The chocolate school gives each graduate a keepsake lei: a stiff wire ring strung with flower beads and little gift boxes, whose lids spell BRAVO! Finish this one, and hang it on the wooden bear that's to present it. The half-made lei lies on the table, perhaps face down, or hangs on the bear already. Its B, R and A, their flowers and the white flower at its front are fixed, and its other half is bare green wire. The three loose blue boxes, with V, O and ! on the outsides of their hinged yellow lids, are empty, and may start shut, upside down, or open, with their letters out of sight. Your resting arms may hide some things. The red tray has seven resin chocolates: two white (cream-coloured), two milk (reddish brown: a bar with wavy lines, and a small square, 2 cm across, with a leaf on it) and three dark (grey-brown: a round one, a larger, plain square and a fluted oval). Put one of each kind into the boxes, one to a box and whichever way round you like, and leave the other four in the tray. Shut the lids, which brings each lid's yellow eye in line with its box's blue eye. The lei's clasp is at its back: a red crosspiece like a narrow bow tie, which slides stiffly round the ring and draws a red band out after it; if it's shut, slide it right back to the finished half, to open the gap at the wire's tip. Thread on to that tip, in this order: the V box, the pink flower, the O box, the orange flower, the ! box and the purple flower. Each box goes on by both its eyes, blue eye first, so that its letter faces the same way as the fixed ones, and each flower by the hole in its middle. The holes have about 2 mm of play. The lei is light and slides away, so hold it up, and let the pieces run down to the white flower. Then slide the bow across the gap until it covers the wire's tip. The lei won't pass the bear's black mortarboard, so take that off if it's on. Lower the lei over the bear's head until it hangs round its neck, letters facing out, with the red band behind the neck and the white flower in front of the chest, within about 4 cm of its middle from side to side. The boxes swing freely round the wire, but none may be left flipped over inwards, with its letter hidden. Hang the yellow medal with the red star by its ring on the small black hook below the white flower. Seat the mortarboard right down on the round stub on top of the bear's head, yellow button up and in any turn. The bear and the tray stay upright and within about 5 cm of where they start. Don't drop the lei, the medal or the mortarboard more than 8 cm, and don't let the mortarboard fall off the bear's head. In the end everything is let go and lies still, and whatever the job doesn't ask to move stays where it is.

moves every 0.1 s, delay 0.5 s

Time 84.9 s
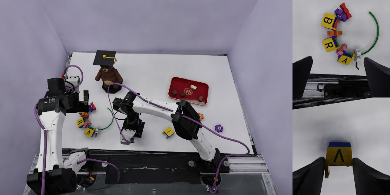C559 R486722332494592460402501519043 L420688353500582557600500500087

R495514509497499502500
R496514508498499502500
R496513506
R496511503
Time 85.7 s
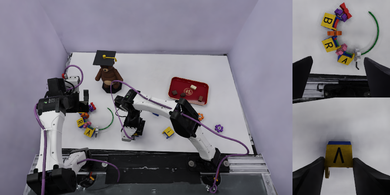C559 R486725334493590457402501518043 L420688353500582557600500500087

R496508500498499501500
R496507499
R497505497
R497501496
R498497496
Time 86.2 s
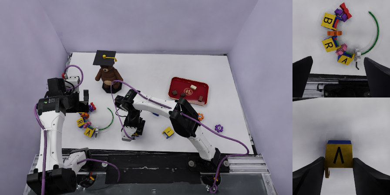C559 R486725335493590458402501518043 L420688353500582557600500500087

R498497496
R499497497
R499497497
R500497497
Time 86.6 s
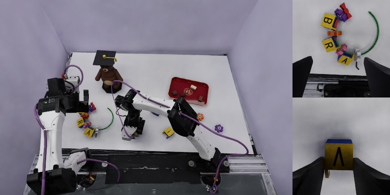C559 R486728336493590457402501518043 L420688353500582557600500500087

R500497498
R500497498
R501497499
R501497500
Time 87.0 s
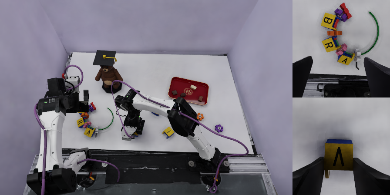C559 R486728336492590457402500518043 L420688353500582557600500500087

R501497500
R501497501
R501497501
R501497501
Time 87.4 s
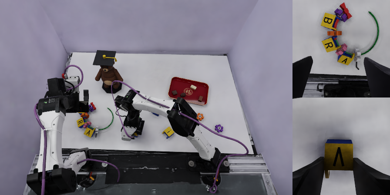C559 R485728335492589456402500518043 L420688353500582557600500500087

R500497501
R500498501
R499498502
R500499501
R500499501
R500499501
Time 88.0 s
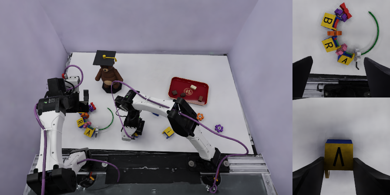C559 R486728335492589456402501518043 L420688353500582557600500500087

hold
R500498501500500501490
R500498501
R500497501
R500496501
R500495501
R500494501
R500494501500500501516
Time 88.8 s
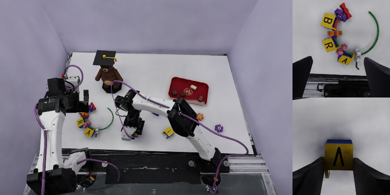C559 R486727335492589456402500518042 L420688353500582557600500500087

R500495501500500501516
R500496501500500501514
R500496501
R500496501
R500496501
R499497501
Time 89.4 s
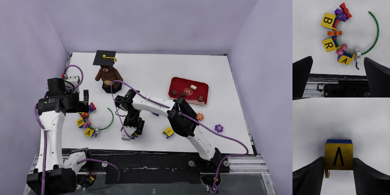C559 R486727335492589456402500518050 L420688353500582557600500500087

R499497500
R499497500
R499497500
R499497500
R499497500
R499497500
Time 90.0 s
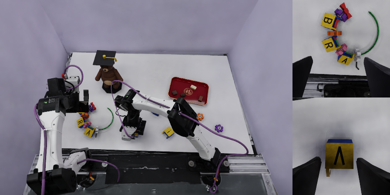C559 R486727335493589455402501518057 L420688353500582557600500500087

R499498500
hold
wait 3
R500500500504500499500
R501500501508500498500
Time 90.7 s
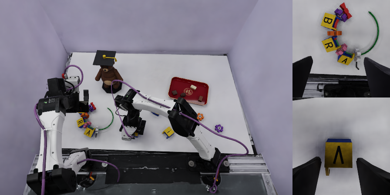C559 R485726335492589456402500517057 L420688353500582557600500500087

R501499503517500497500
R502500504525501495500
R504504504525502494500
R503507507523503494500
R504510512516504495500
R505512513511504495500
R505512511507504496495
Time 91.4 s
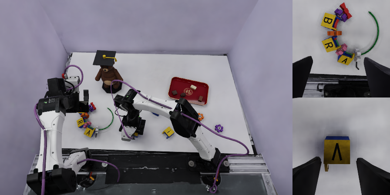C559 R485724335491592462401498516057 L420688353500582557600500500087

R505511508505504496495
R505511507504503497495
R505511506504503497495
R505510505503502497495
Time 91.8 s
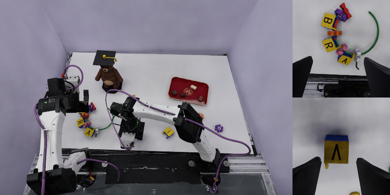C559 R484722334494598479401497514057 L420688353500582557600500500087

R503507503502502498495
R501504502501501499495
R501504500500500499495
R501503499500500499495
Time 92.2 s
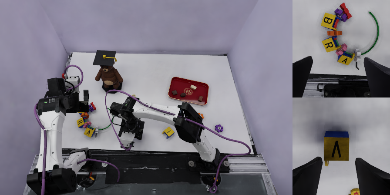C559 R485723336495598481401498516051 L420688353500582557600500500087

R501503499499500499495
R500502499499500499495
R500502499499500499495
R500502499499499499495
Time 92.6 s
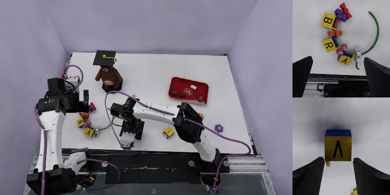C559 R486724337496599484402499518045 L420688353500582557600500500087

R502501496496499499509
R503500493492498499500
R502500492488498500500
R500500492485497502500
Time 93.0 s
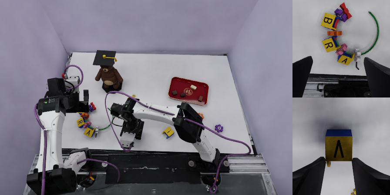C559 R486724337496599484402499518042 L420688353500582557600500500087

R498500498487498502500
R498501502490499502500
R497502502494499502500
R496502502496498502500
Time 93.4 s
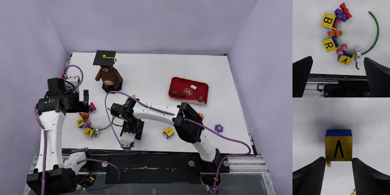C559 R486725336497598482402500518042 L420688353500582557600500500087

R496504502498498502500
R496506503498498502500
R497507503498498501500
R498508502
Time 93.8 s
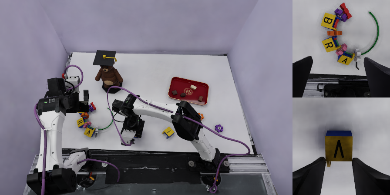C559 R486725337495596473402500519042 L420688353500582557600500500087

R498507502
R498506502
R498506501
R498506501
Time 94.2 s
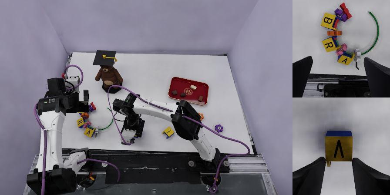C559 R486725337495596472402500519042 L420688353500582557600500500087

R498506502
R498505501
R498504501
R498502500
R498501500
hold
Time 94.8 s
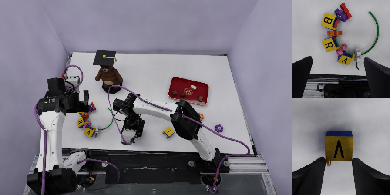C559 R486726337495596471402500518042 L420688353500582557600500500087

hold
hold
hold
hold
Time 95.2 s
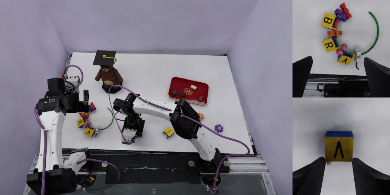C559 R486728338495595470401500517043 L420688353500582557600500500087

hold
hold
hold
hold
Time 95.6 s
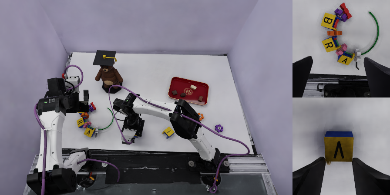C559 R486728338495595471401500517043 L420688353500582557600500500087

R500499499499500500515
R500499499499500500515
R501499499500500500512
hold
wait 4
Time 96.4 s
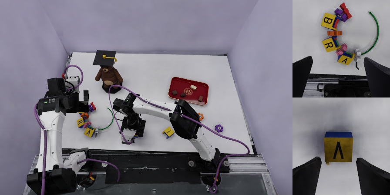C559 R486728338494595470401499517057 L420688353500582557600500500087

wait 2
R500498500
R500493497
R499488494
R499482491
R498476488
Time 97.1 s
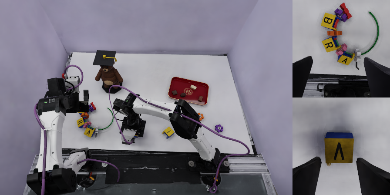C559 R486728337494595470401500517057 L420688353500582557600500500087

R497476489
R496476494
R496478498501501503500
R496480501501501503500
R495482501502501503461
R494482501502501503461
R495484501502501503471
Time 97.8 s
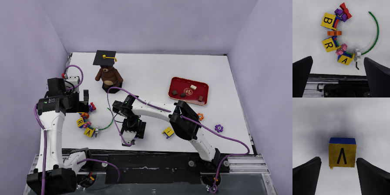C559 R487727334497595469401502516057 L420688353500582557600500500087

R498489500
R500496499
hold
R500503499
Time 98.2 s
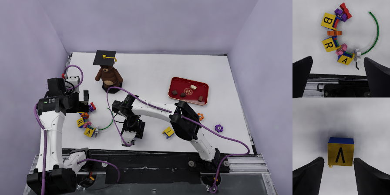C559 R486725334497595469401502516020 L420688353500582557600500500087

R500508500
R500512501
R500516501
R500519501
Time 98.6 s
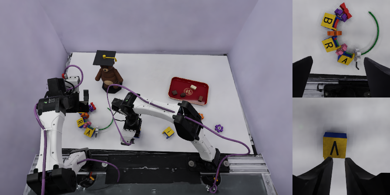C559 R485721335494595470401499517018 L420688353500582557600500500087

R501522501
R501522501
R501521501
R502522501
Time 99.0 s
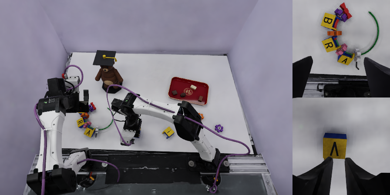C559 R485721334494595471401499517018 L420688353500582557600500500087

R503523501
R503521501
R502518501
R502516501
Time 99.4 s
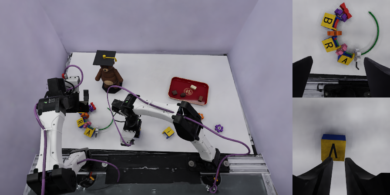C559 R485723334493595471401498516018 L420688353500582557600500500087

R503516501
R503516501
R503516501
R504516501
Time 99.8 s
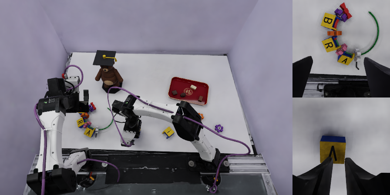C559 R485725334493595471401498516018 L420688353500582557600500500087

R504514500
R503510501
R503506501
R503506500
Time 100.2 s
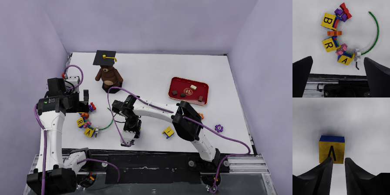C559 R484725335492595471401497516018 L420688353500582557600500500087

R502506500
R502506499
R502505500
R502505500
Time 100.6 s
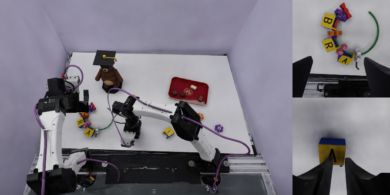C559 R485727335493595471401498516018 L420688353500582557600500500087

R502505500
R502505499
R502505499
R502505499
R502501500 L501494503501501500500
R502497500 L502488507501502499500
R503485500499501498500 L505469517503506498481
R503474500 L509451527505510497481
R506469500500509496509 L514439535506515496471
R508464501501516495509 L518440538505518496484
R511468503504529492520 L524445543504522495489
R513472504505539490514 L528448547505524494500
R513476504507545490523 L532453551507527494500
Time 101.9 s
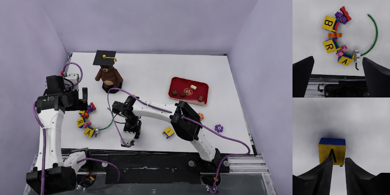C559 R485727334494595471401499517018 L420683356501581559600499499076

R513477504507547491514 L534460552508528494500
R511478503508549491523 L539469556509531493500
R510479502509552492514 L544472560511534493500
R509480500510554493514 L547484560512535493500
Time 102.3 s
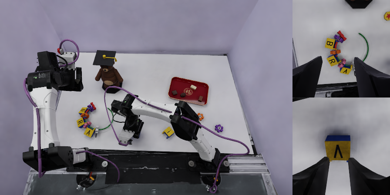C559 R488724335498596472407509535039 L423662374513576564599497484054

R507481500510555494505 L549495556513535493500
R505481499511555495500 L548514546512533493500
R501478499512555497500 L546521542513531493500
R499479498512556499500 L537516532514525494500
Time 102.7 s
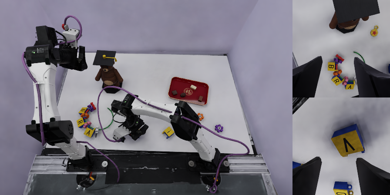C559 R492724335501597477428517567061 L429651393529569566593495464054

R497479498513556500500 L530510526514520495500
R494478498513556501500 L521503516511514496500
R490476500514556503500 L516497510509510497500
R487476500514556504500 L513495505507508498500
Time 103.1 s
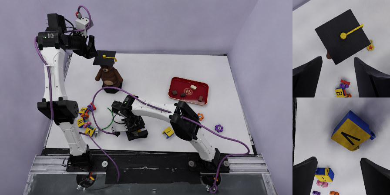C559 R496725335504598483470517594069 L440654411551561561579494439054

R487477501515556505500 L512497502504506498500
R485478502515554506500 L512499500502506498500
R484479504514552506500 L511499499502505498500
R481478506515552508500 L510499499501505499500
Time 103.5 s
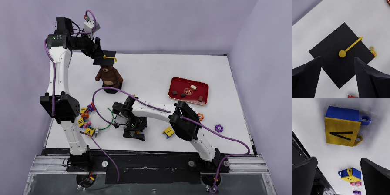C559 R498727333507599490520509598069 L445659418562554557570497428054

R480479507515553508500 L507500499501503499500
R480479509516555509500 L503498499
R479478511516555510500
R479478513516554511500
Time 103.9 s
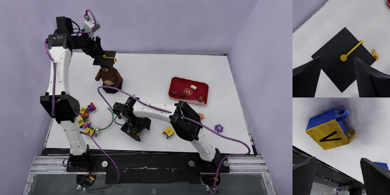C559 R497728332508600496565497576069 L446658419564552557568499426054

R479477515517551512500
R481476515515542511500
R483475514514533510500
R485474512511521510500
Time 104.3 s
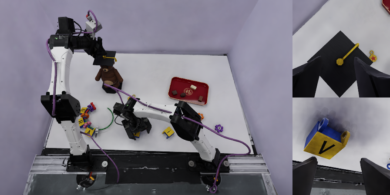C559 R495729332509600503592490537069 L449658419566550555565499424054

R488473509509513509500
R490473508508507508500
R492473507508504507500
R492472507507502507500
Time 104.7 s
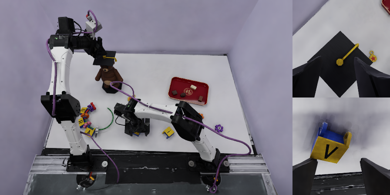C559 R492730334510599509599491493069 L449658419566550555565499424054

R493472507507501507500
R493474505506501506500
R494480504505500505500
R496490502503500502500
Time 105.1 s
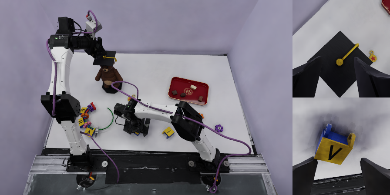C559 R490731334510599511598492480069 L449658419566550555565499424054

R497497502
R498500501
R498500501
hold
